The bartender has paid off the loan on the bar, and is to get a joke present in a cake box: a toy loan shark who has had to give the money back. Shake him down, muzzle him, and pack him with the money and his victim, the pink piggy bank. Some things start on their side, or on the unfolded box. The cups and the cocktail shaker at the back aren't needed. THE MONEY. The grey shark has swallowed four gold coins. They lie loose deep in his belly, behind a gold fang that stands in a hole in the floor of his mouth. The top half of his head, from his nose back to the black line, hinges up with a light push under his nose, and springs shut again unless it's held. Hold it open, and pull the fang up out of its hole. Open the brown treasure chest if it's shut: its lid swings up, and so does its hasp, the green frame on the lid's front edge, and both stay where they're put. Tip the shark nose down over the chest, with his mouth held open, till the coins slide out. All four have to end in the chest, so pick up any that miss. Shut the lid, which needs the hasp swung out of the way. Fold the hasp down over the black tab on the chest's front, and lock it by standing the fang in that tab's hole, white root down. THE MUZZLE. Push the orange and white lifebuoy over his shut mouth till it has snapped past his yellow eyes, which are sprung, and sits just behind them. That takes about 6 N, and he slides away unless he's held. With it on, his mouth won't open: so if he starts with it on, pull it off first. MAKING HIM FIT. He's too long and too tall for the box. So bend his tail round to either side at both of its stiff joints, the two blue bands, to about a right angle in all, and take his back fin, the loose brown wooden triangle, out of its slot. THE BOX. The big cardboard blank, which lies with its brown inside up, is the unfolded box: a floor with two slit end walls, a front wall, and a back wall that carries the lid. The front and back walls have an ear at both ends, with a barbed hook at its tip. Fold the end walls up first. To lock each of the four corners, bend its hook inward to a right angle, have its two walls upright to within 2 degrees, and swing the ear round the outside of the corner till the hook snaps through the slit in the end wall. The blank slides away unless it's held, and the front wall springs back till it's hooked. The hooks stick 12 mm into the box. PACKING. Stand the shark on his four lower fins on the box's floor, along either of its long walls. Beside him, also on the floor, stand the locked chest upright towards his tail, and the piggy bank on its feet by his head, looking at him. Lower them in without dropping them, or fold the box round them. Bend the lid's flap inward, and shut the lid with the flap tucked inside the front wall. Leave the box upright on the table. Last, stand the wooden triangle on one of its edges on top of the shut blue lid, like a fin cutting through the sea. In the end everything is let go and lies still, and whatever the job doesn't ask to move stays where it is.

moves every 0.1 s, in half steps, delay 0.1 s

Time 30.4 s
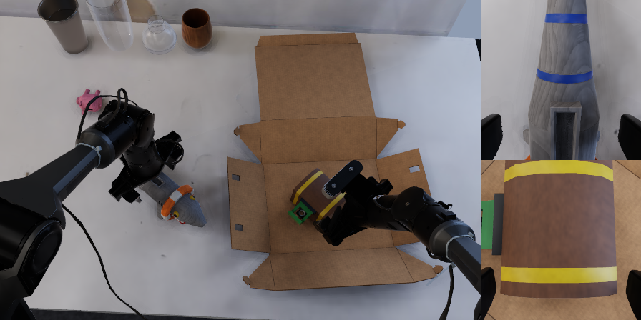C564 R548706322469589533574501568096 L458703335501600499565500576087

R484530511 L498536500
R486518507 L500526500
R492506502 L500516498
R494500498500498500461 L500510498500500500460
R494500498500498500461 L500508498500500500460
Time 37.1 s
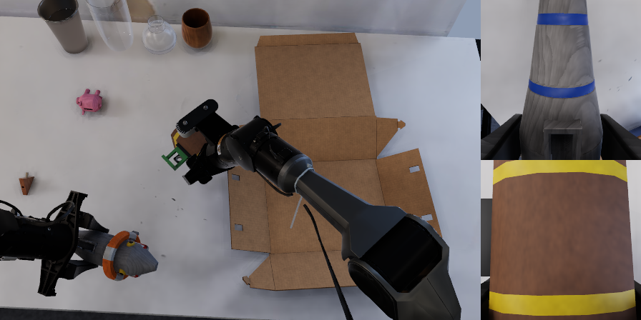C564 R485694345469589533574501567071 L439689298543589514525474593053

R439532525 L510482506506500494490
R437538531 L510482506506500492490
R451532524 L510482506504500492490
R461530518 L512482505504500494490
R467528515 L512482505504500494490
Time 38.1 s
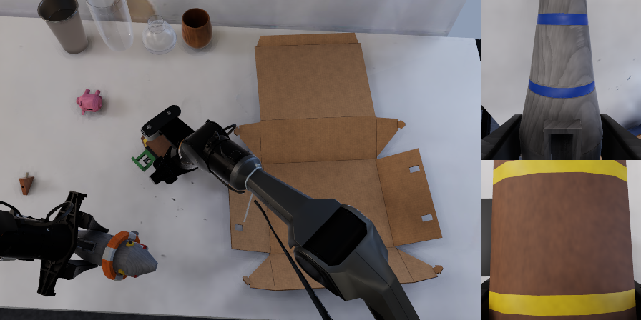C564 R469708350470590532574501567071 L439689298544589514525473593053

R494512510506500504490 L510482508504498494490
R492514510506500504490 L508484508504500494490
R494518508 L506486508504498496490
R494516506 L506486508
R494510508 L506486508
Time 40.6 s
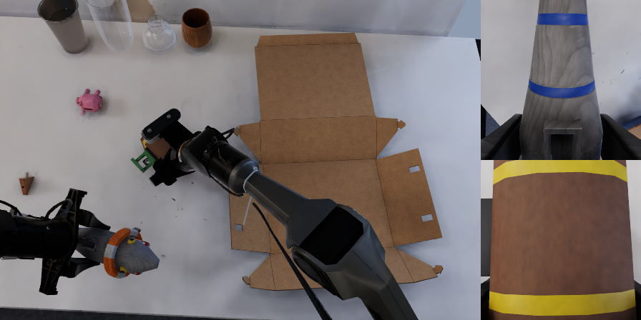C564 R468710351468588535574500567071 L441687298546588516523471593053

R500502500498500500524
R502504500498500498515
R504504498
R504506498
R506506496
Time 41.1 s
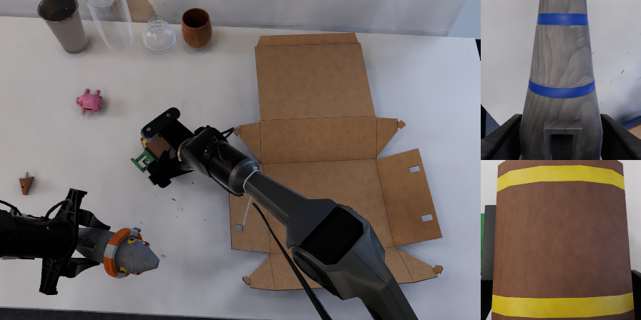C564 R467709352467587536574500567093 L441687299546588516523471593053

R506508496
R506508496
R506508496
R515484485
R525462475
R536432462
R542414454
R532440465
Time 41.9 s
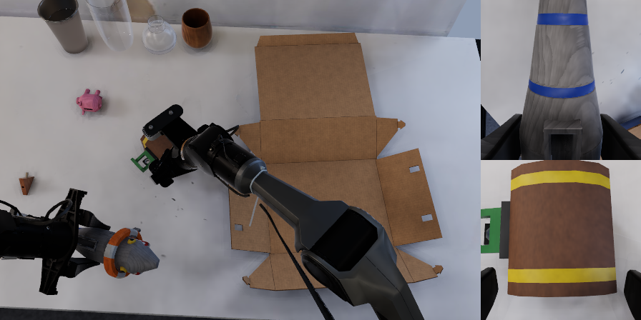C564 R470699348467587536574500567093 L441687299546588516523471593053

R521476477496500496500
R513504485494500494500
R511516487494500494500
R499512480504498504460
R489510470515498513460
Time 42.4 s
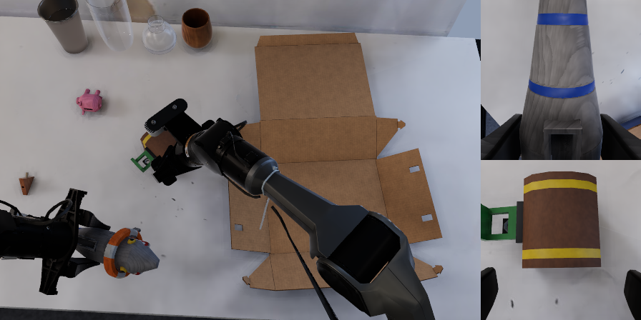C564 R472694346466587537574500567086 L441687299546588516523471593053

R479504469519494529460
R467496467520490539460
R467496469524490539460
R471500473528496537477
R473508475533502529495
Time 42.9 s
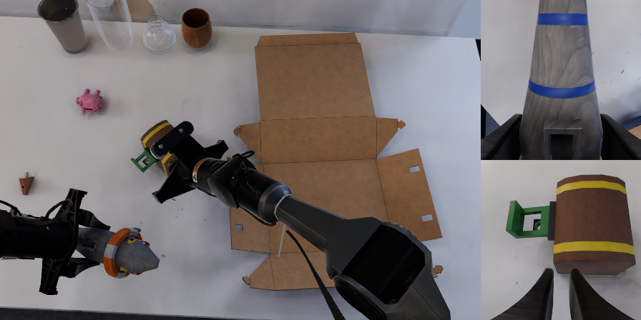C564 R468696340448573546570505571007 L441687299546588516523471593053

R471514471537504522500
R473518473537506520500
R477524477533506521500
R487524485521504513500
R490528494510502508500
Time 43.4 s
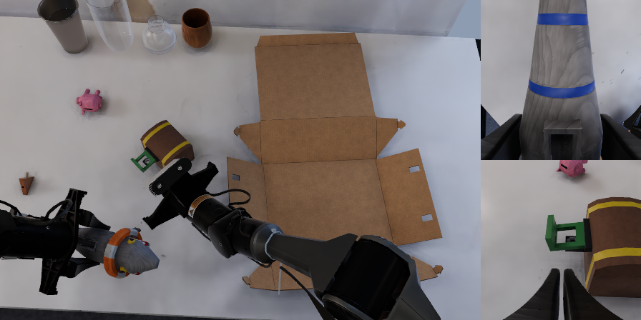C564 R461698334438547563571500571002 L441687299546588516523471593053

R492530502504500504500
R492534502
R490532500500500502500
R490524502
R490518504502500502500
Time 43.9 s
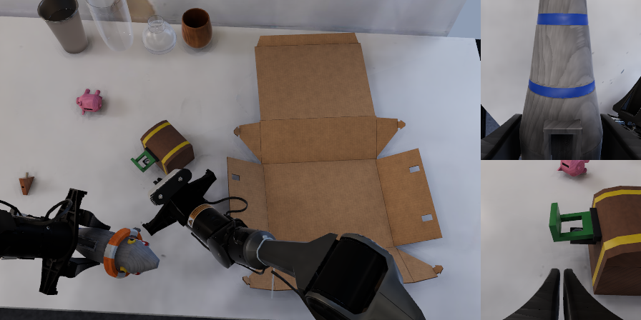C564 R460703334437545564571499570002 L441687299546588516523471593053

R488518503
R488518503502500502500
R490516500
R494510500
R496506500
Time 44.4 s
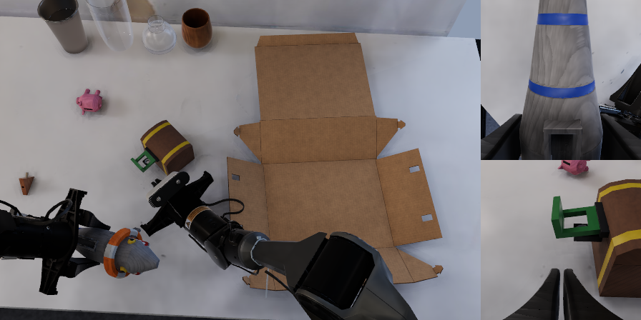C564 R459706335437543565571499570002 L441687299546588516523471593053

R498504500
R498506500
R498506500
R498506500
R498506500
R498506500
R498506500
R500506500
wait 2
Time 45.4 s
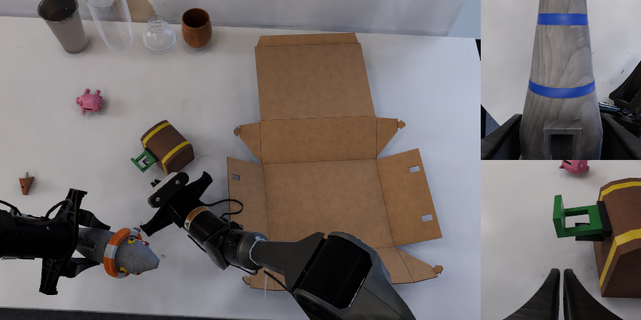C564 R458706335437543565571499570002 L441687299546588516523471593053

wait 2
R486510509502500502500
R475518517
R471516527
R471508531
R473502531
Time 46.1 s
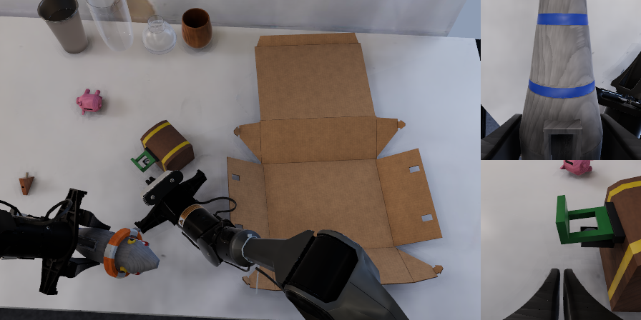C564 R454709338436541565571500570002 L441687299546588516523471593053

R479502533
R491506524
R501508516
R506490508
R508470506
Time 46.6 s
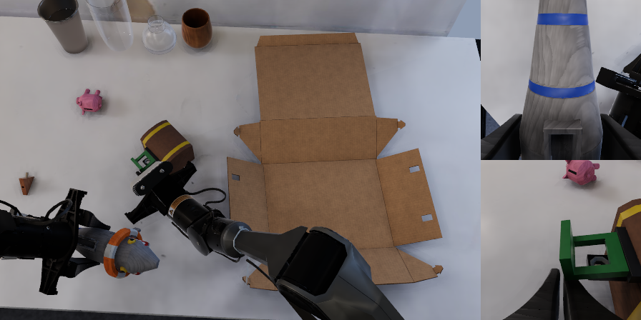C564 R450708342435540565571500571002 L441687299546588516523471593053

R512450507
R515434511
R525424521
R533422527
R546420540
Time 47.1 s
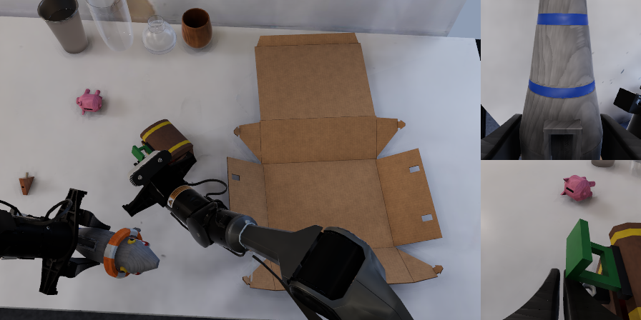C564 R451696344435541564571500571002 L441687299546588516523471593053

R556420548
R562432553
R564442555
R554456546
R554470546
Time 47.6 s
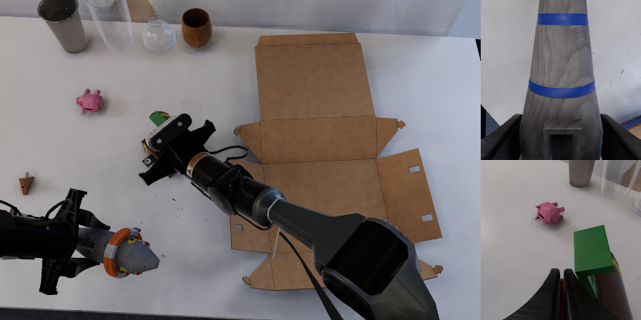C564 R461684353436541565571500570002 L441687299546588516523471593053

R552478546
R552482546
R540486534
R535490528
R529492525
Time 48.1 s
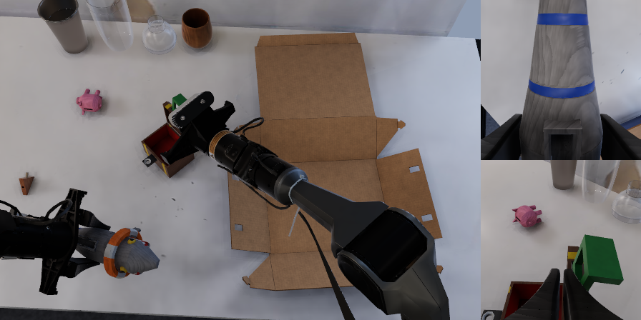C564 R469682361436542564571500571002 L441687299546588516523471593053

R529492525
R525492525
R521492521
R519494519
R519498517
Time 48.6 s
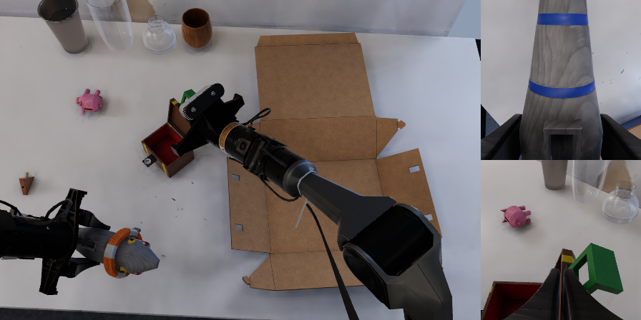C564 R474681365436542564571500571002 L441687299546588516523471593053

R519500519502500500500
R517502517
R515500513
R510498508
R506498506
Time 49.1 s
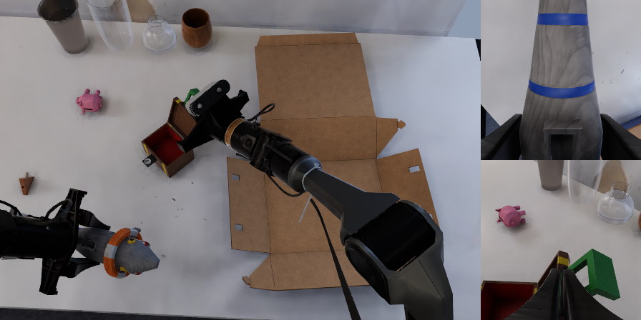C564 R476682367435541564570500571002 L441687299546588516523471593053

R506498506
R506498506
R506498506
R506498506
R506498506
R506498506
R506498506
R504498504
R504498504
R504498504
R504498504
R504498504
R504498504
R504498504
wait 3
R499498470
R495498440
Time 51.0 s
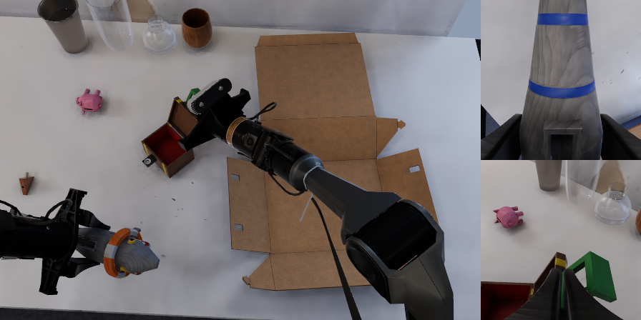C564 R476682367436541565571499571002 L441687299546588516523471593053

R492498418
R484486409500496492540
R482474409499494484540
R486470415499492478540
R488472414497490476540
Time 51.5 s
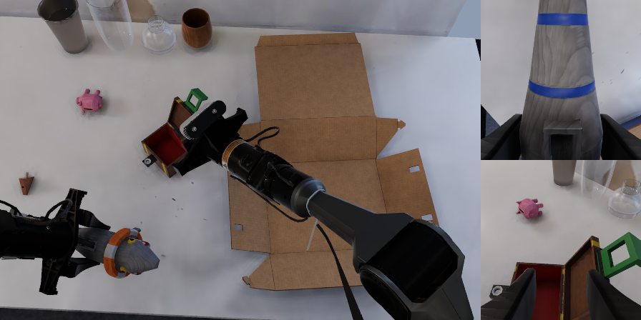C564 R474677351437544563569495572050 L441687299546588516523471593053

R490476412495490476540
R492478412495490476532
R492478412495488476516
R492476412497486476505
R492476414497484476500
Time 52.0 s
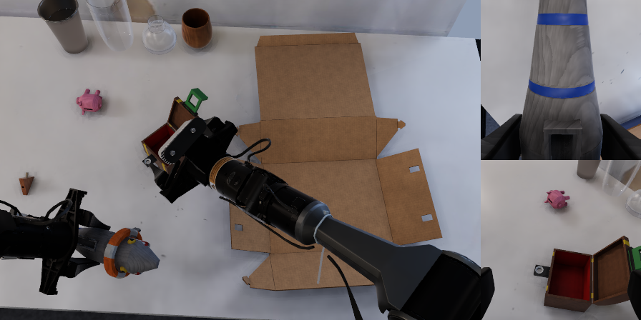C564 R471670337439553559563487577099 L441687299546588516523471593053

R492474414495486476500
R490470412495486476500
R490466414497486478500
R490464414499486476500
R492464416499486474500
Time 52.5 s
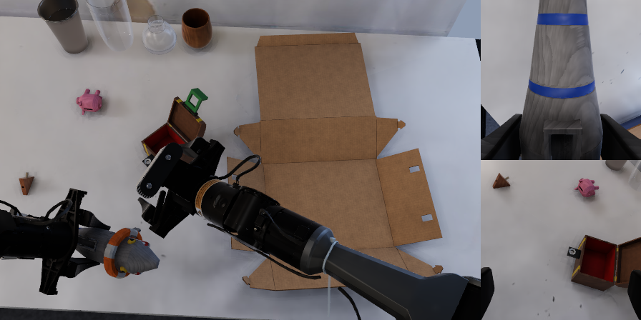C564 R468663320441563551552481583099 L441687299546588516523471593053

R492464418499486474500
R494466416499486474500
R494468414499486474500
R496470416499486474500
R496492416499486474500
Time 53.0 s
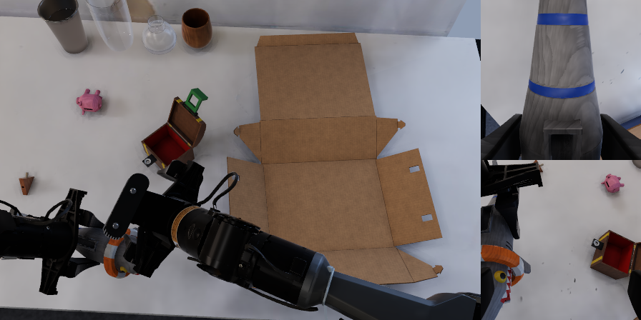C564 R465656304447572545540475588099 L441687299546588516523471593053

R496514420499484474500
R497530430499486476500
R498530446499488480500
R497534466499492484500
R495536478499494488500
